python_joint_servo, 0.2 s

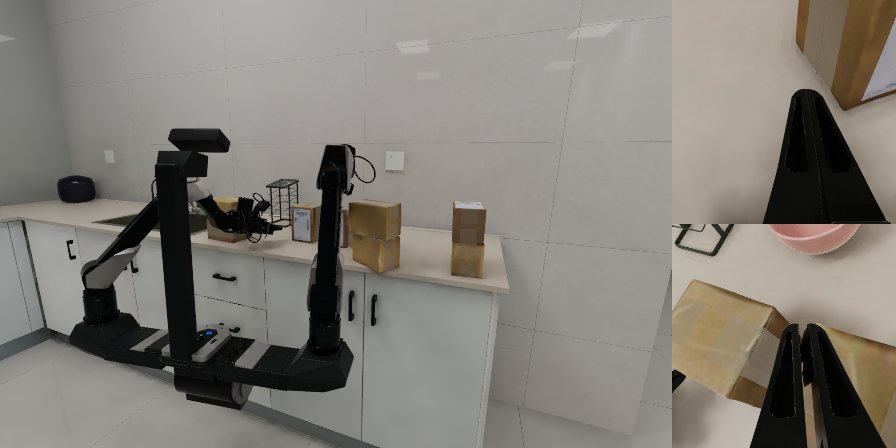R joints 5 113 -103 18 17 13, 514 -246 210, 82 38 -43, 24 -91 -35, 0. L joints -36 134 -79 -43 3 2, 495 -26 53, 80 -55 -24, -57 -82 0, 0. Camera -737 -523 371, 95 20 -22, 21 -98 0
right.servo_j([0.095, 1.971, -1.799, 0.313, 0.296, 0.226])
right.gripper.move(0.000)
left.servo_j([-0.634, 2.338, -1.381, -0.746, 0.056, 0.027])
left.gripper.move(0.000)

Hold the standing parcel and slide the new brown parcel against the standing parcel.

right.servo_j([0.089, 1.942, -1.726, 0.291, 0.252, 0.130])
left.servo_j([-0.594, 2.437, -1.675, -0.511, -0.048, 0.062])
